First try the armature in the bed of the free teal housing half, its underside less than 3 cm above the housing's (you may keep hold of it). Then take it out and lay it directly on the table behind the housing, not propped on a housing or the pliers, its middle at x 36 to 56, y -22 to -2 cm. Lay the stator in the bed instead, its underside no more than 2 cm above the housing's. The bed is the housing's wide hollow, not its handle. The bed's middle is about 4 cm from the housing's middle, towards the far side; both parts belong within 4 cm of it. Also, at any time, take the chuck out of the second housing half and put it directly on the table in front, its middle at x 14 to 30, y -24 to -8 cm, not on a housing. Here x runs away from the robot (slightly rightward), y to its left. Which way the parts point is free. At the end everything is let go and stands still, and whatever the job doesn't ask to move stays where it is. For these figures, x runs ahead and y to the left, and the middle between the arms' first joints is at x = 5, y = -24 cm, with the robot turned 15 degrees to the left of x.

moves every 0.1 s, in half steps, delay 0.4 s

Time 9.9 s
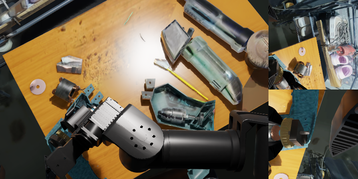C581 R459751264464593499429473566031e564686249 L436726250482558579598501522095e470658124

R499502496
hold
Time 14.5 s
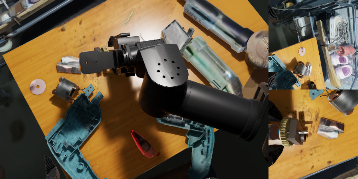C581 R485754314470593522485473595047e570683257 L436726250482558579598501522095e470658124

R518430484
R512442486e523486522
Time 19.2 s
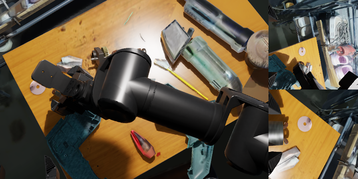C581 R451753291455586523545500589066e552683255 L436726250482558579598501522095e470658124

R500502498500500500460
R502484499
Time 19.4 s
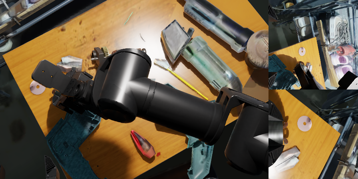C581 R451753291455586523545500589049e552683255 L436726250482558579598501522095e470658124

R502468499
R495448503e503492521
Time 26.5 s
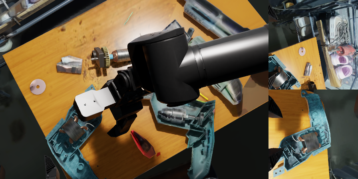C581 R483741270466590471455512589060e579655290 L436726250482558579598501522095e470658124

R565500512497526489500
R561502511494522490500
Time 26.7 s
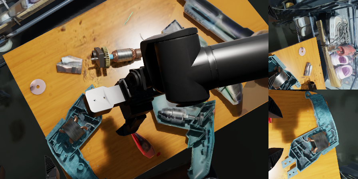C581 R490741270467590472464515592060e584656288 L436726250482558579598501522095e470658124

R559500513496522491494
R567502513497526489494
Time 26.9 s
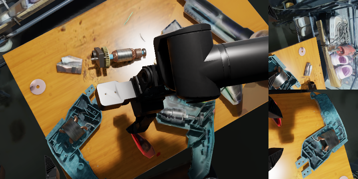C581 R496741272468591474473517595060e590656286 L436726250482558579598501522095e470658124

R561502511496524491495
R551502511496520493500
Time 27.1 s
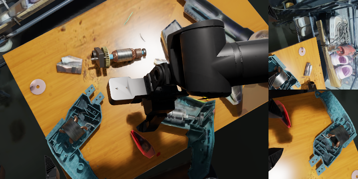C581 R503741273469592475481520596060e594656284 L436726250482558579598501522095e470658124

R541500508498516493500
R535500507497512495500
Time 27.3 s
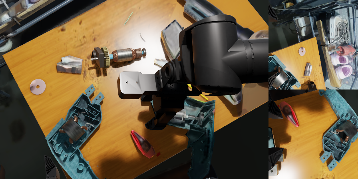C581 R510741274471593476491522597056e599656282 L436726250482558579598501522095e470658124

R526500504497510495500
R522500503499508496500
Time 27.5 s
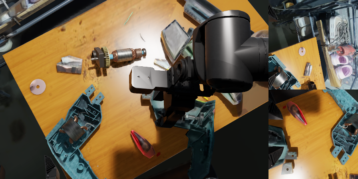C581 R515741275472593477499524597054e603656280 L436726250482558579598501522095e470658124

R514502503
R514502503499504498500
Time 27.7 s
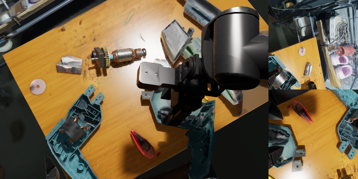C581 R519741276473593477504525597054e605655279 L436726250482558579598501522095e470658124

R512500501499506498500
R516500504500506498500e509484504
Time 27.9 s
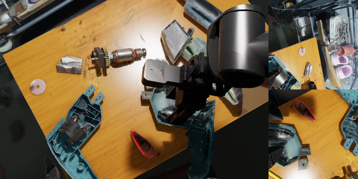C581 R521741276473594478507525597054e606655278 L436726250482558579598501522095e470658124

R514502503500504498500e511482507
R515502506500504498500
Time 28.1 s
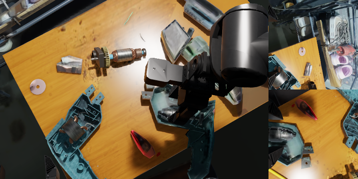C581 R522741277474594478509526596054e607655278 L436726250482558579598501522095e470658124

R510500502
R506500501
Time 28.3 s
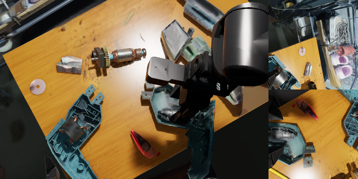C581 R523741276473594478511526596054e608653278 L436726250482558579598501522095e470658124

hold
hold
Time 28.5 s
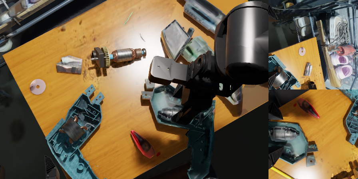C581 R524742277474594478512526596054e609652278 L436726250482558579598501522095e470658124

hold
R497520495498500491500
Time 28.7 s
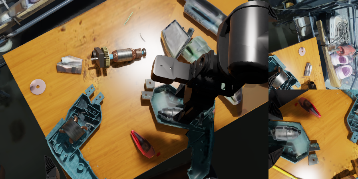C581 R525742277474594479513525596054e609652278 L436726250482558579598501522095e470658124

R494542492498498485500
R488548489497496489500
R496548491498498491500
R499538489
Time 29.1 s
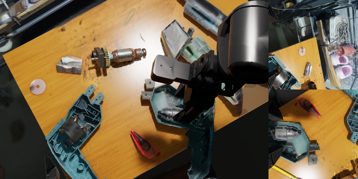C581 R525744277478595478514526596054e606654279 L436726250482558579598501522095e470658124

R499528489e492500506
R500516494500500500460e498494508
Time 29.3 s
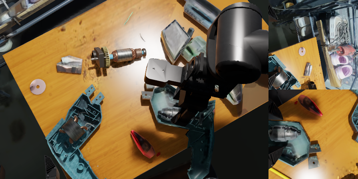C581 R524748276481595477513526596054e603657279 L436726250482558579598501522095e470658124

R503506503502500500460
R503502505502500500460
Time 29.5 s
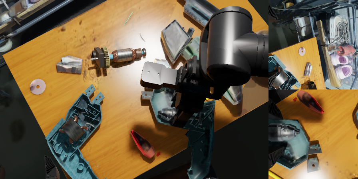C581 R524752275483596477514526596054e601658279 L436726250482558579598501522095e470658124

R503502503500500498460
R502502500500500498460
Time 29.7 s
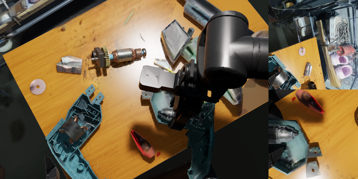C581 R523754274482595476514526595045e600658280 L436726250482558579598501522095e470658124

R502500500500500500460
R502486500
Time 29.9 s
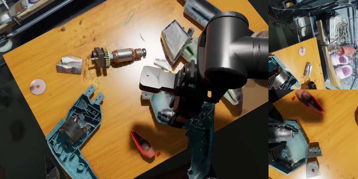C581 R523754274482596477514526596040e600658280 L436726250482558579598501522095e470658124

R502472500
R494454500
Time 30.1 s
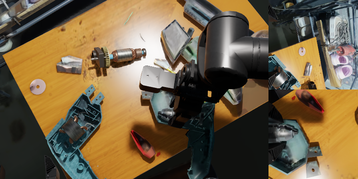C581 R523754274482596477514526596040e600658280 L436726250482558579598501522095e470658124

R493446504
R493456504
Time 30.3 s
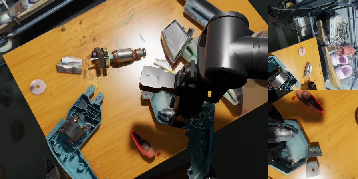C581 R524753274483596477514526596040e601657280 L436726250482558579598501522095e470658124

R493468502e499476518
R496482501e498480516
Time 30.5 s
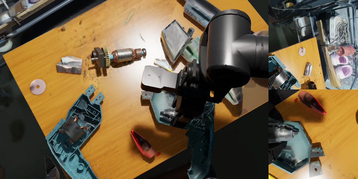C581 R525750274483596476514526595040e601656280 L436726250482558579598501522095e470658124

R499492506
R496496499
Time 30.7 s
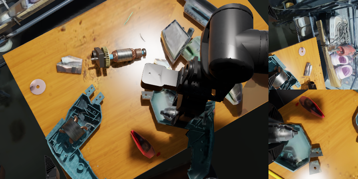C581 R524744274483596476514526595040e602654281 L436726250482558579598501522095e470658124

R497496497
R496496499
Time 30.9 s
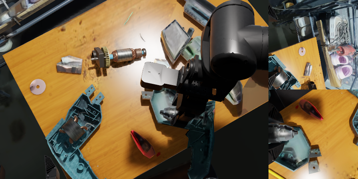C581 R524743275482596477514526596040e602653282 L436726250482558579598501522095e470658124

R496496499
hold
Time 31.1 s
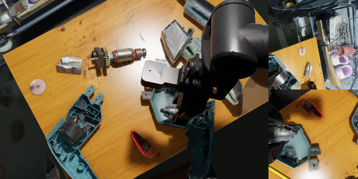C581 R524743275483596477514526596040e602653282 L436726250482558579598501522095e470658124

hold
hold
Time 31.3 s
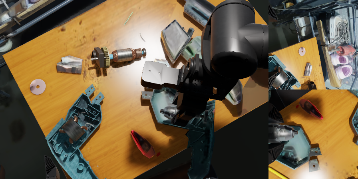C581 R524743275482596477514526596040e602653282 L436726250482558579598501522095e470658124

hold
R482496491502504500490
R464494481502506500490
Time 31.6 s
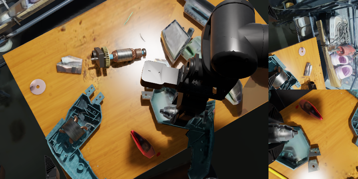C581 R524743275482596477514526596040e602653282 L436726250482558579598501522095e470658124

R448492468500508500490
R442492467500510500490e459520506
R448494470500510502490e466508512
R453500476502510500490
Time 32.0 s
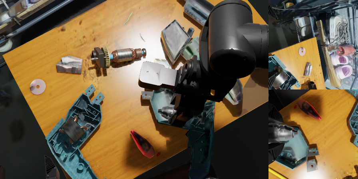C581 R520742273482596478516525596040e599655282 L436726250482558579598501522095e470658124

R446502470502510499490
R439500462502510500490
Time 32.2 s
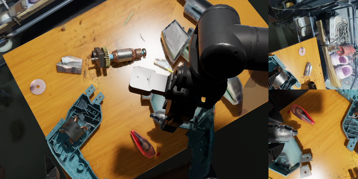C581 R514741269480596479520525595040e596658282 L436726250482558579598501522095e470658124

R442502461502510500490
R442504461500510500490
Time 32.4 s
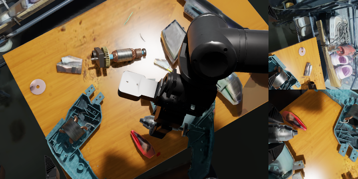C581 R509740267480596481523523594040e592659283 L436726250482558579598501522095e470658124

R442504461500510500490
R443508463502510500490
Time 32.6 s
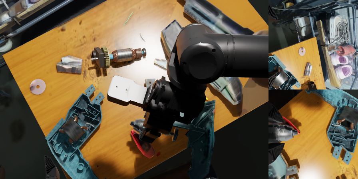C581 R502740264479596483527523594040e587662282 L436726250482558579598501522095e470658124

R442512461500510500490
R444512461500510500490
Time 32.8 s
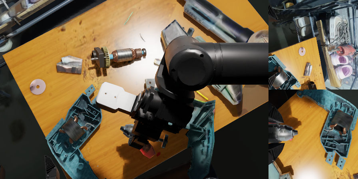C581 R496740260478596484530522593040e583665281 L436726250482558579598501522095e470658124

R454534470500510500490
R463554474500508500490
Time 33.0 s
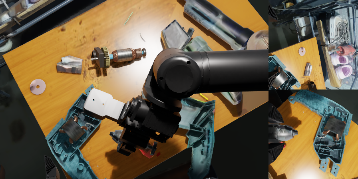C581 R490740257477596487534521592040e578668280 L436726250482558579598501522095e470658124

R485540484
R497534489
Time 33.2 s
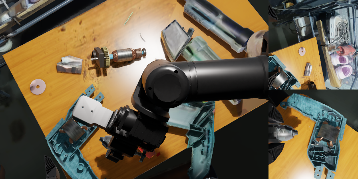C581 R484741253476596488537521591040e573670278 L436726250482558579598501522095e470658124

R500542498
R503538495
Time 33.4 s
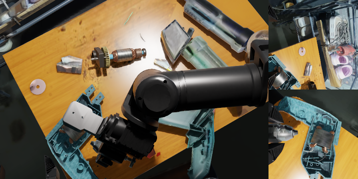C581 R480747251475596489540520589040e570673275 L436726250482558579598501522095e470658124

R501526494
R500512498500500500516
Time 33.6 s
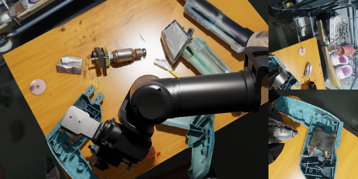C581 R479750251475596489540520589040e569674274 L436726250482558579598501522095e470658124

R501504496500500500516
R500502498500500500514
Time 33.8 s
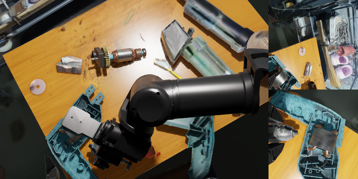C581 R479754250476596489540520589040e568674273 L436726250482558579598501522095e470658124

R502504499500500500507
R502504499
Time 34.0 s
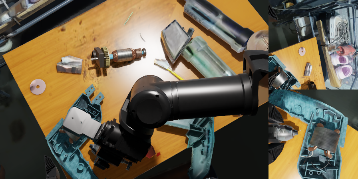C581 R479755250476596489540520589041e568675273 L436726250482558579598501522095e470658124

R502504499
R502502499
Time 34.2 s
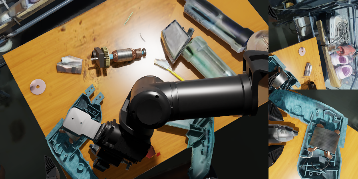C581 R479755250475596489540520589053e568675273 L436726250482558579598501522095e470658124

hold
R505484503
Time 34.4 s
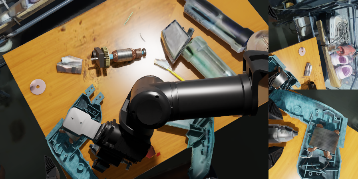C581 R479755250475596489540521589055e568675273 L436726250482558579598501522095e470658124

R507464506
R505436514500500500508
R504418516500500500508
R500418515501500502528
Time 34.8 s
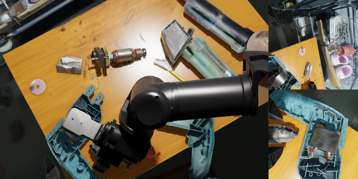C581 R480754249476596489540521589055e569674273 L436726250482558579598501522095e470658124

R498424508501498502524e504492509
R497444505501498502527e500494508
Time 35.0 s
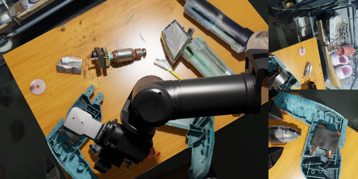C581 R481748250476596488540521589057e570673274 L436726250482558579598501522095e470658124

R495460503501500502516
R499480504502500500509
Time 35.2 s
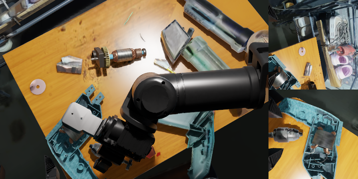C581 R481740251476596488541521589067e571672276 L436726250482558579598501522095e470658124

R500494502
hold
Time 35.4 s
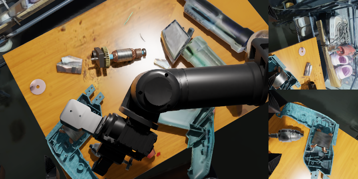C581 R481733251476596488540521589088e571671277 L436726250482558579598501522095e470658124

hold
hold
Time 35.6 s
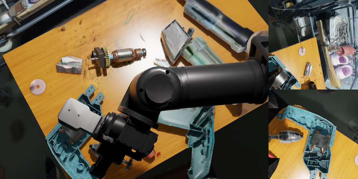C581 R481731251476596488540521589094e571671277 L436726250482558579598501522095e470658124

hold
hold
